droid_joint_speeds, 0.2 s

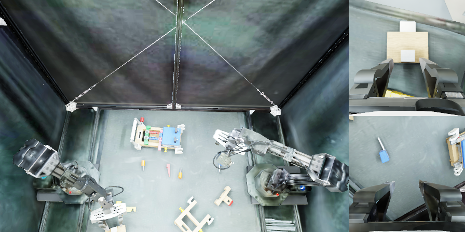R joints -31 -22 33 0 66 -92, 146 -222 184, 11 17 -98, 46 86 20, 40. L joints -27 -8 62 -56 26 -84, -199 266 39, -49 -13 -86, -26 97 1, 48. Camera -215 28 1236, 44 -2 -90, 1 -100 3

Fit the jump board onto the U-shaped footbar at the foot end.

[0.00, 0.00, 0.00, 0.00, 0.00, 0.00, 0.34, -0.04, 0.07, 0.00, -0.13, -0.05, 0.10, 0.22]
